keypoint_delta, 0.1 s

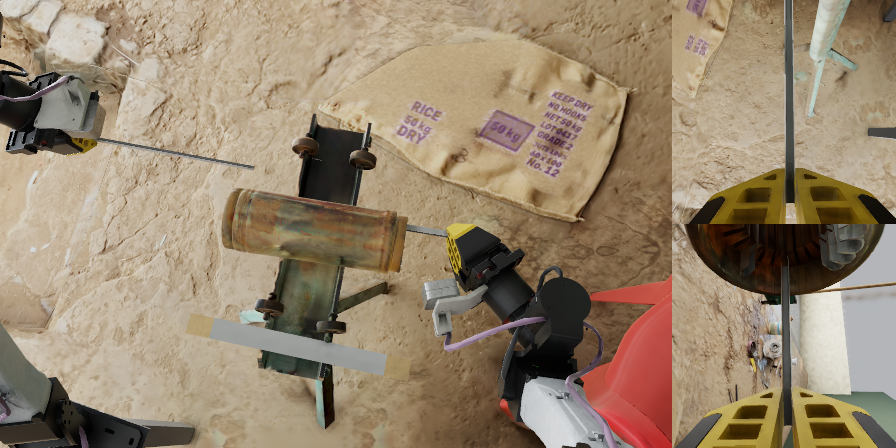R 161 803 259, -55 15 82, 0 -98 18, 4. L -336 762 381, 52 85 -1, -12 6 -99, 3. Camera 1654, 0 95 32, 100 0 0

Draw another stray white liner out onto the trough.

R541494485509500505509509504 L566505511488505500488507491
